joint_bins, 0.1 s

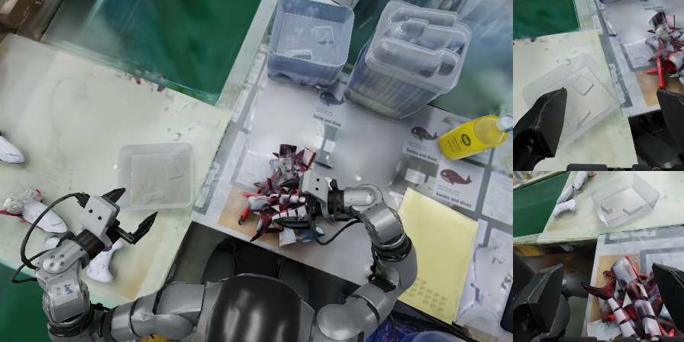R joints -56 -49 11 -20 61 73 56, 225 -14 194, -14 88 -45, 94 -2 -33, 80. L joints 39 66 106 -36 -63 86 -59, 161 276 231, 75 -33 -58, -38 -92 4, 80. Camera 149 39 858, 20 2 -98, 19 -98 2

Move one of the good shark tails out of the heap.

111 131 147 130 127 128 127 255 128 128 128 128 128 128 128 255
